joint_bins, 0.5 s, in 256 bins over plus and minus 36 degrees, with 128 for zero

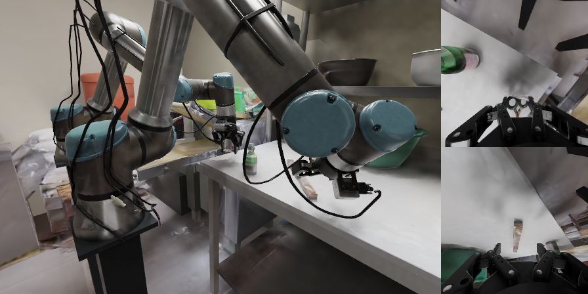R joints 26 -69 117 -116 -44 -119, 483 -564 126, 54 54 -64, -71 71 1, 87. L joints 30 -55 88 -124 -75 -87, 508 -182 108, 23 12 -97, -45 89 0, 54. Camera -78 -794 378, 63 72 -29, 75 -66 0

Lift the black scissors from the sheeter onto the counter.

128 128 128 128 128 128 254 128 132 131 121 128 128 40
